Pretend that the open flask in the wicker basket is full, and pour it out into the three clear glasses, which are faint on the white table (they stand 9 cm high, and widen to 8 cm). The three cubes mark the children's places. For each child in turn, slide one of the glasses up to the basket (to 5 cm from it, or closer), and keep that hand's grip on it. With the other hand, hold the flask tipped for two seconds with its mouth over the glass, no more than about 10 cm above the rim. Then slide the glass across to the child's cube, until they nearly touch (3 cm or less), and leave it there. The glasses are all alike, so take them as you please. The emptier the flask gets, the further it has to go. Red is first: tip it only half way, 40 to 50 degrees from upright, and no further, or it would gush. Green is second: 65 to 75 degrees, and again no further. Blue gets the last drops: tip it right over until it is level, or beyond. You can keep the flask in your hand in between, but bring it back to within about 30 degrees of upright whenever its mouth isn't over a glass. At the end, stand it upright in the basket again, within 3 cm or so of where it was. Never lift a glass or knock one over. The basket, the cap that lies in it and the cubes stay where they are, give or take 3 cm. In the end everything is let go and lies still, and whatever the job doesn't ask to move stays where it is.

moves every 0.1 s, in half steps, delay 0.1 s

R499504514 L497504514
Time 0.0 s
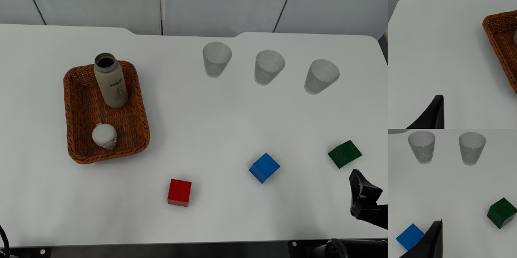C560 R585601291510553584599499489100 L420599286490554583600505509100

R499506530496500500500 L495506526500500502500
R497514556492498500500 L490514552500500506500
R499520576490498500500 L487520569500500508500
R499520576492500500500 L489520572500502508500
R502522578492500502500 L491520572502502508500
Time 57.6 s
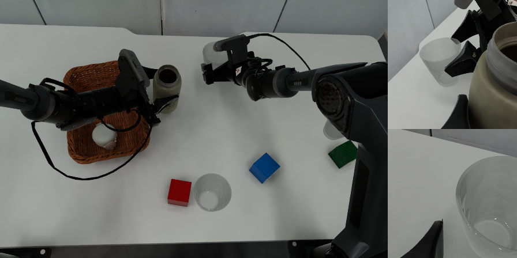C560 R529654394466555576591500541099 L496633355579530554551518416066

R491512520
R493510518
R495508514
R495506512
R493506512
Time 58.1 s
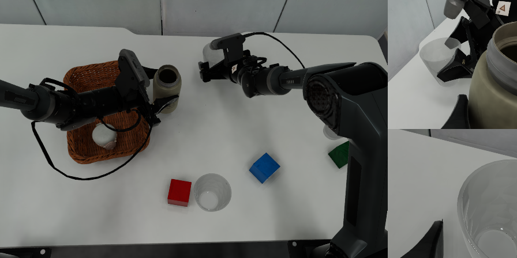C560 R527657398466555576591500541099 L496633355579530554551518416066

R493508512
R496506508
R498502504
hold
R500498502500500502460
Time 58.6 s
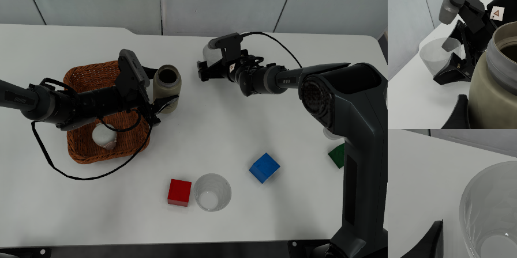C560 R526659399466555576591500541099 L496633355579530554551518416066

R500498500500500502460
R502498500500500502460
R502498500500500500460
R502498500500500500460
R502498500500500500460
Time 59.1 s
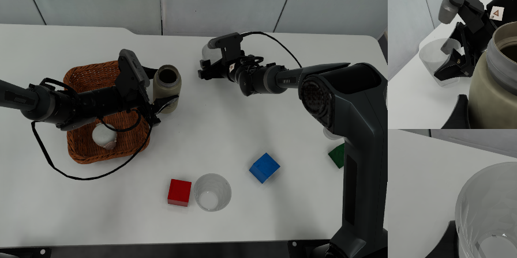C560 R526658399466555576591500541078 L496633355579530554551518416066

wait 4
R499500488
R497500478500498500490
R494502450500494500490
R487502427500490500490
R487500441500490500490
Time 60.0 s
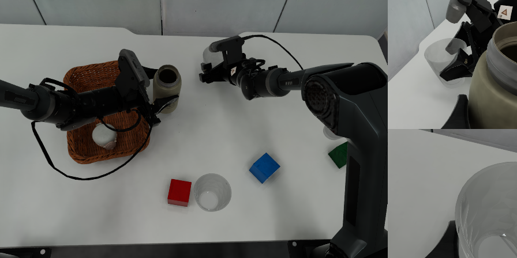C560 R527658395465556575591501542078 L496633355579530554551518416066

R483502437500490500490
R481502429500488500490
R483502435502490500490
R481502429502488500490
R480502421500486500490
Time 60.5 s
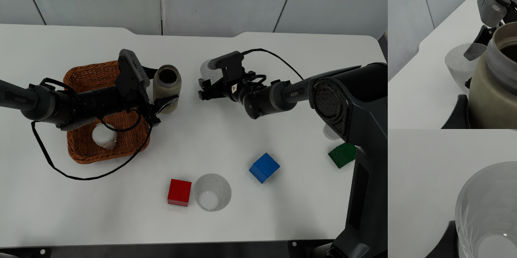C560 R524658382460556573588501548078 L496633355579530554551518416066

R483502433500488500490
R479502429500486500490
R477502423500484500490
R479502433500486500490
R475502429500484500490
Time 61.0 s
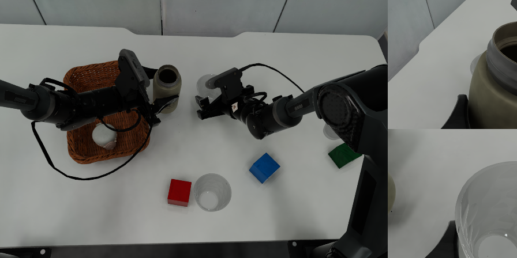C560 R521658368454556569583501555078 L496633355579530554551518416066

R472502423500482500490
R475502433500484500490
R469502431502480500490
R463502426502478500490
R467502436500482500490
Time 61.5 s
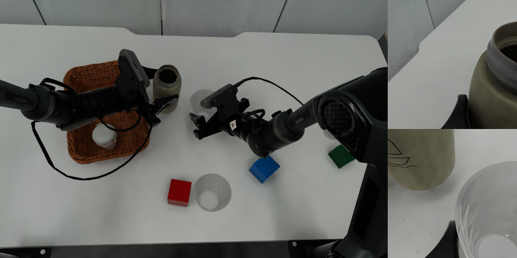C560 R517658355446555564577501564078 L496633355579530554551518416066

R459502434500478500490
R453502432500476498490
R459502440500478498490
R451502442500476498490
R443500441500474500490
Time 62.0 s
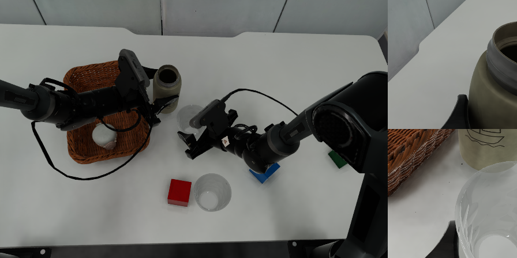C560 R509658343438555555567501574078 L496633355579530554551518416066

R452500452500480500490
R460500464502484500490 L502502496504502502490
R465500474502488500490 L502504492508506504490
R477500483502490500490 L503508482516512509490
R484502491502494500490 L505510472523516513490
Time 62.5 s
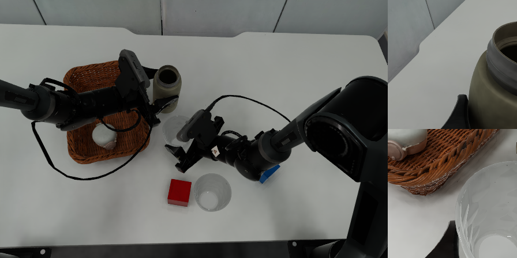C560 R501658335432556547558501582078 L496633355579530554550520416066

R492500498 L508514464529520519490
R492500498 L510516460533522524490
R492500498 L510516464533522526490
R492500498 L512516466533522528490
R494500500 L511512472533522528490
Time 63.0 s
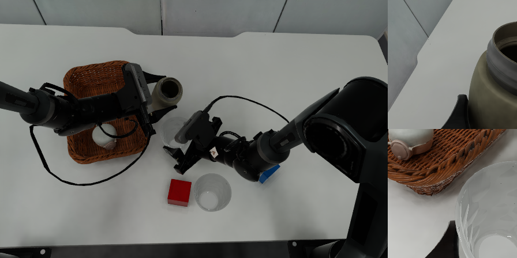C560 R500658334431556547557501582078 L496636351581530551536544417066

L511512476533520530490
L507508484535518532490
L506504490537516532490
L504496494539514530490
L504492498539514528490
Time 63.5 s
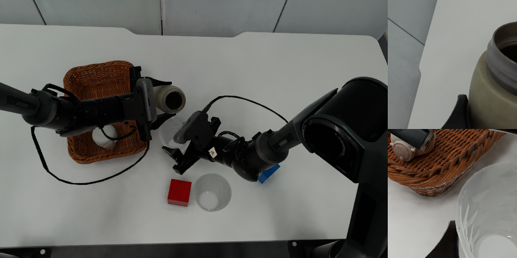C560 R499658334431555546556501583078 L497638348580535548515567427066

L500486502541512524490
L498482504541510522490
L498480506543510520490
L500480504543510520490
L500482500543510518490
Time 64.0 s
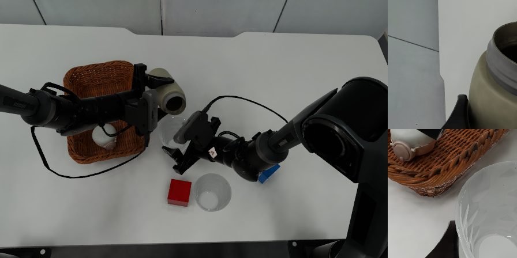C560 R499658334431555546556501583078 L497636350579533551497586449066

L500480498545510518490
L502478496545510516490
L504478496545510516490
L506478494545510514490
L506482494545510514490
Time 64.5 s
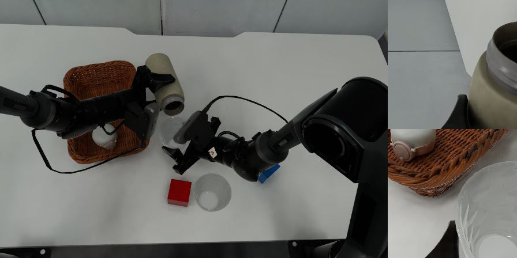C560 R499658334431555546556501583078 L496634352579527555482596478066

L506486492539510514490
L506492492535508514490
L506498490526506509490
L505500488518506507490
L505500488508504502490
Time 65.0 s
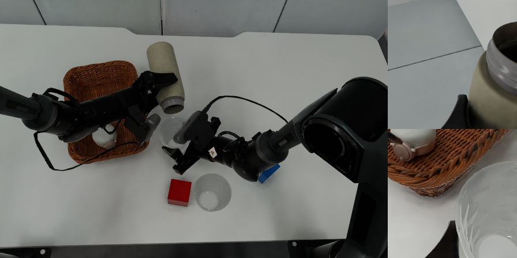C560 R499658334431555546556501583078 L496631352580520557473596504066

L504500490
L504502490
L504502490
L504502490
L504502492
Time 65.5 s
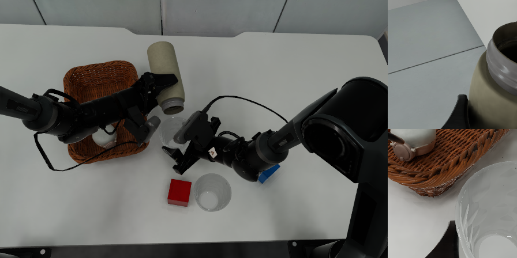C560 R499658334431555546556501583078 L497631352580519557472596506066

L502502496
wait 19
L500500500496498498490
L500500500490498496490
L498504498478496493490
L498506498468494489490
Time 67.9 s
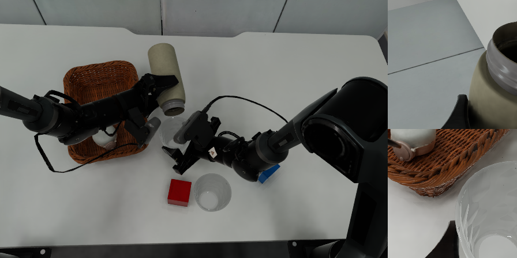C560 R499658334431555546556501583078 L497631351580520557474597503066

L498508498463494486490
L500504498461494486490
L500502498459492486490
L500500500459492484490
L500500502461490484490
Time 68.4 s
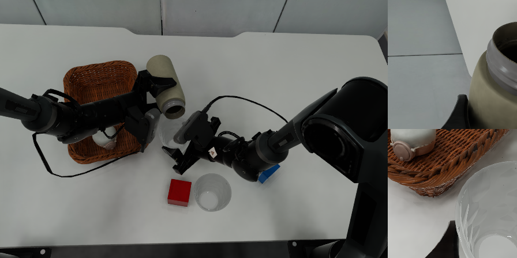C560 R499658334431555546556501583078 L497635349579528554484595475066

L502502500461490484490
L502502500461490484490
L504504500461492482490
L504502500461492482490
L504502500461492480490
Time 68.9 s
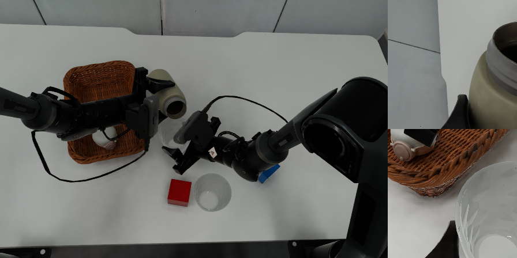C560 R499658334431555546556501583078 L497636348579533551498585447066

L500506498461490480490
L500506500461490478490
L498502502463488476490
L498498502463488474490
L498492506465488472490
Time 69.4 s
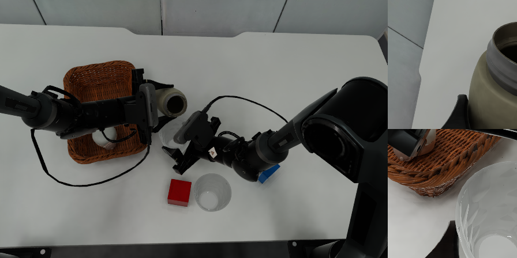C560 R499658334431555546556501583078 L498638347581535548514566427066

L496490508465486470490
R510500504 L493490514467484470490
R518500509500502500490 L493488520467484470490
R541500516500506500490 L491480530469480473490
R563502523500508500490 L488472538469478473490
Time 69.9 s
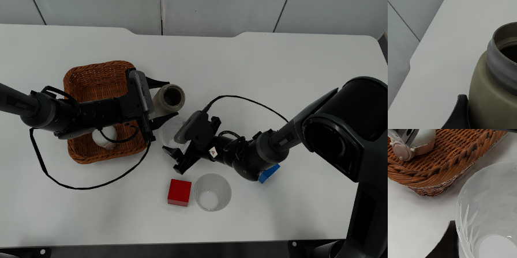C560 R500658335431555547556500583078 L497636348582531548533543416066

R581502524498510500490 L482452545475478473490
R589502518498510498490 L474434551481480475490
R568502507498506498490 L478440541491484482490
R562502499498504498490 L468438537495486488490
R564502493498504498490 L458436534494486490490
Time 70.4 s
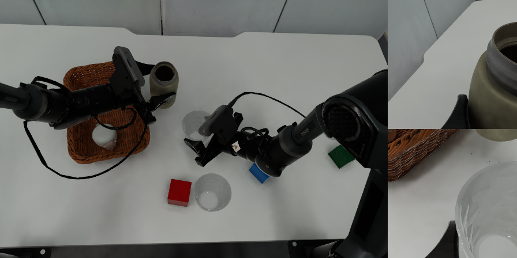C560 R514658340434555551561500579078 L494628355580526555550523416066

R566502491 L454436532492486490490
R569502485498504498490 L440442533490484492490
R569502479 L430452533488482495490
R565502477 L429460529488482497490
R563502471498502498490 L423472528488482499490
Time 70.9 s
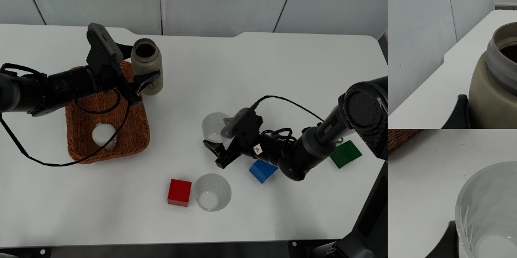C560 R526658338435555553563500577078 L483619360575525561560513421066

R564502465 L417482526486480499490
R558502465 L419488524486482499490
R554500464498502498490 L421506522486480499490
R550500460 L423522523486478499490
R540500468 L439522517490482502490
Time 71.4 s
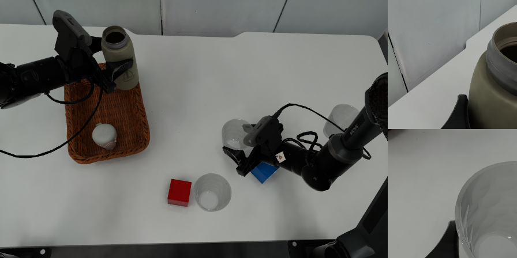C560 R538658334436555554565500576078 L468617365568530567569504428066

R521500477 L451548514490482502490
R509500486 L461570510490484500490
R502500490 L472564509494486500490
R502500490 L480560507498488500490
R502500490 L488552507502490500490
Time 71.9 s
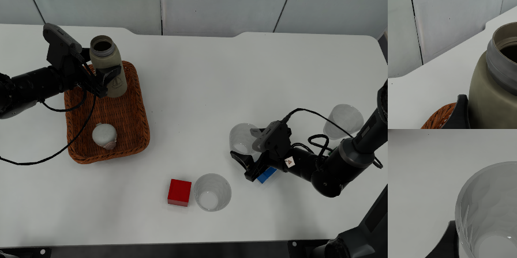C560 R542658332437555554565499576078 L460628367561534572576500435066

R502500490 L490550508502492500490
R502500492 L492542506
R500500494 L494534504
L496526502
L496522502
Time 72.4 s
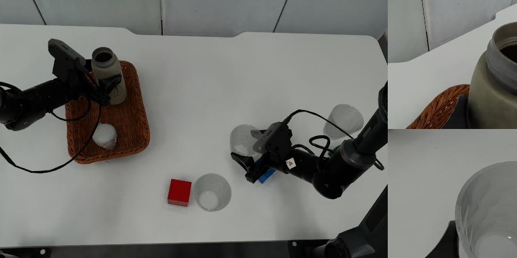C560 R542658331437555554565500576078 L459637367558534574579500438066

L496520502500496500490
L496518502
L496518502
L500518500
L500516500
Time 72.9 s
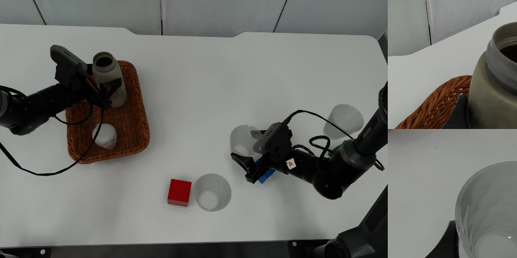C560 R542658330437555554565500576078 L458641368557534575580499440066

L500508500
hold
hold
hold
R500500500500500500523 L500500500502500500535
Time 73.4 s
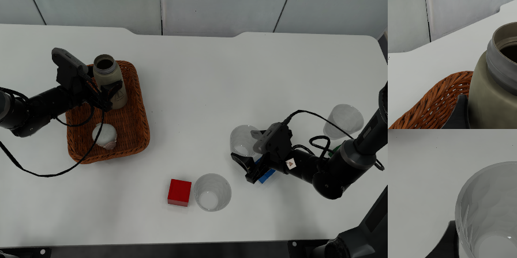C560 R542658330437556554565500576078 L458643368557534575580499440066

R500500500500500500523 L500500500502500500535
R500500500500500500518 L500502500500500500528
L498510498496498502508
L498512498
L500510496
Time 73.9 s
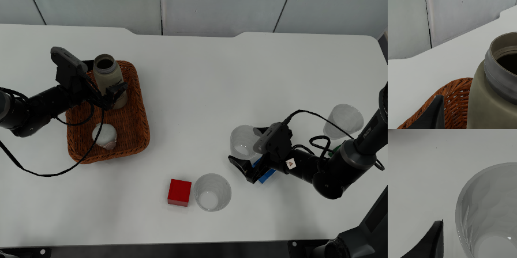C560 R542658330437555554565500576099 L459641368557531576580500440099

L500510496
R506492496 L494500490
R512484491 L489488483
R529468475 L477460469
R544458462 L468434456
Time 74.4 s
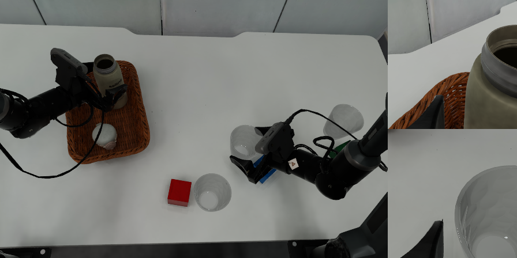C560 R543656330437555554564499576099 L458641366556533576580500440099

R548450454500502504500 L460410448504500498500
R546446454502500506500 L458400446506498496500
R532430465508500510500 L464404450506498496500
R521416473509500512500 L468412458506496494500
R509430484507500512500 L481448473
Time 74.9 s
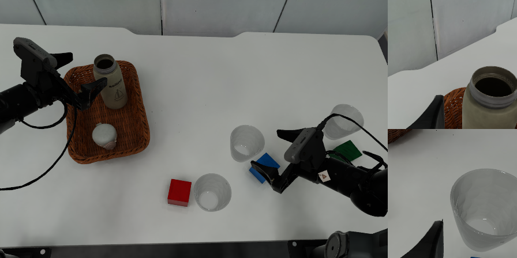C560 R552643322435550557565497576099 L451622357556529578581502441099

R500452494506500510500 L491476486
R496466502504500508500 L494496494
R500472508506502508500 L494500496
R500474510504502508500 L496498498
R500474510506502506500 L496498498
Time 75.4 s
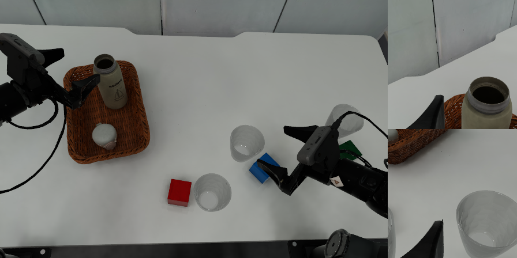C560 R552635320432545558564498576099 L449617355556527579581501442099

R502472510506502504500
R502474510506502504500
R502480510504502504500
R502486510
R504490510
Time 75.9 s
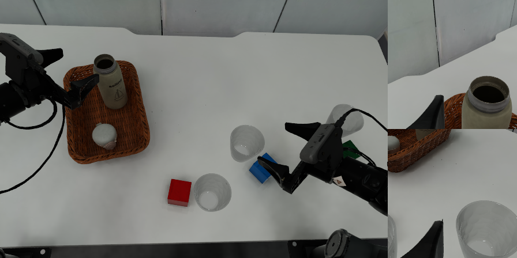C560 R552632320432543559565497576099 L449617355556527579581501442099

R504492508
R502492508
R502492508
R502494506
R502496506
R502498504
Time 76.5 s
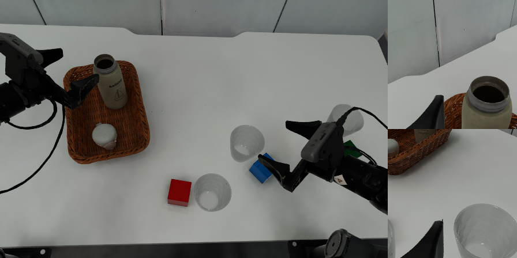C560 R552631321432542560565497576099 L449617355556527579582501442099

hold
hold
hold
hold
hold
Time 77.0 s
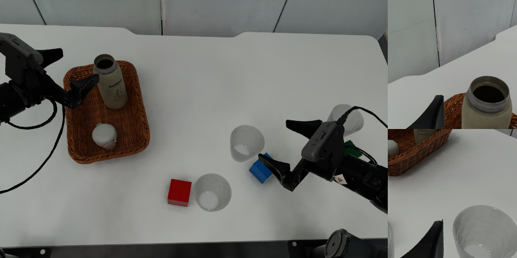C560 R552630321432542560565497576099 L449617355556527579582501442099

hold
hold
hold
hold
hold
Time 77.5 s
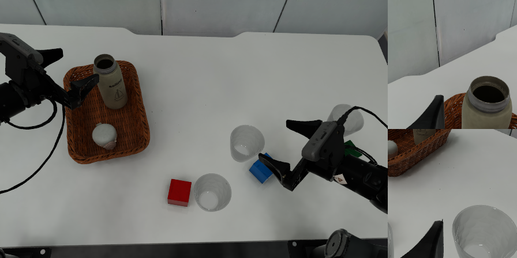C560 R552630321432542560565497576099 L449617355556527579582501442099

hold
hold
hold
hold
hold
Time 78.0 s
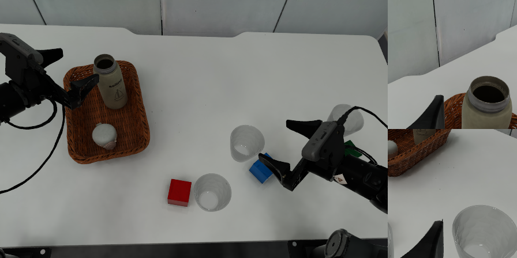C560 R552630321432542560565497576099 L449617355556527579582501442099

done
